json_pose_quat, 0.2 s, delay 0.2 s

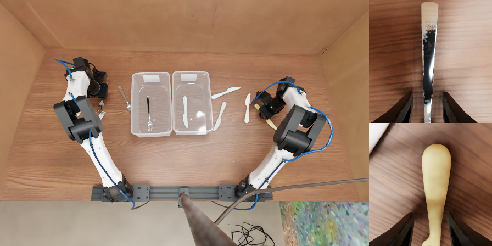R 379 -411 13, 0 0 -100, 55 -83 0, 38. L 468 420 14, 13 -1 -99, -9 -100 0, 31. Camera 26 37 899, 32 -4 -95, 0 -100 4
{"right": {"position": [0.379, -0.411, 0.013], "rotation": [0.000, 0.958, 0.288, -0.001], "gripper": 0.038}, "left": {"position": [0.468, 0.420, 0.014], "rotation": [0.002, 0.997, -0.044, 0.067], "gripper": 0.031}}

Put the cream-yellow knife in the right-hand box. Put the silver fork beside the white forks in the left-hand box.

{"right": {"position": [0.378, -0.409, -0.002], "rotation": [-0.006, 0.960, 0.279, -0.007], "gripper": 0.000}, "left": {"position": [0.461, 0.414, -0.008], "rotation": [0.006, 0.997, -0.045, 0.055], "gripper": 0.000}}
